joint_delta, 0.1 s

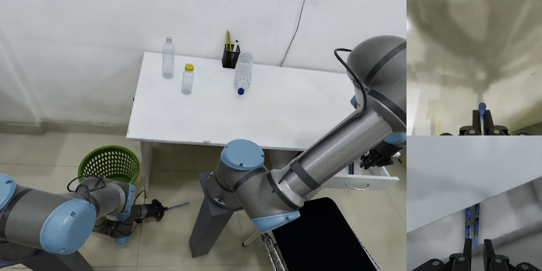R joints -169 -127 -94 -50 90 -39, -12 -961 699, 0 0 -100, -65 -76 0, 16. L joints -117 -236 -35 40 52 -131, 256 -159 41, 17 -75 -64, 98 8 17, 6. Camera -332 0 1478, 58 -29 -76, -28 -95 15

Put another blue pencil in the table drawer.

R500500500500500500501 L523531377566463548494
